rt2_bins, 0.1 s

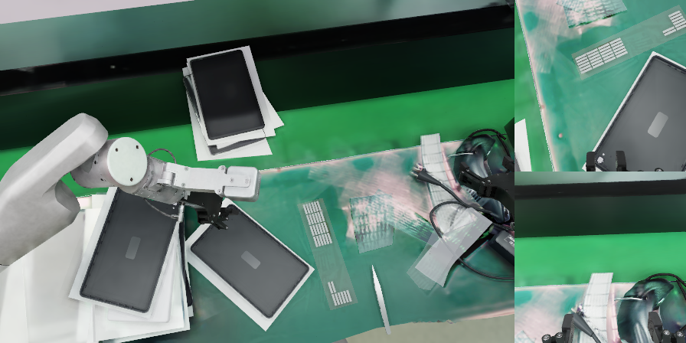R 465 -336 153, 79 22 -57, 26 -96 0, 70. L 356 93 129, 13 -55 -82, -99 -2 -15, 19. Camera 123 19 852, 38 5 -92, 12 -99 0

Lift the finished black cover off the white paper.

0 128 128 128 128 128 128 0 125 122 121 144 130 108 209
